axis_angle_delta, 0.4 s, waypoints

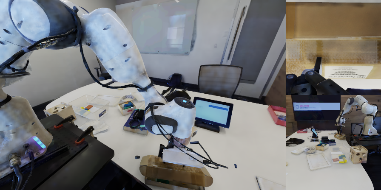R 308 -555 88, 0 0 -100, -33 94 0, 85. Camera -49 -613 633, 76 47 -46, 51 -86 -2

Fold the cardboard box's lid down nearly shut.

position: -1.2 -1.2 -3.6; rotation: -0.03 0.10 0.99 1.5; gripper: 8.4
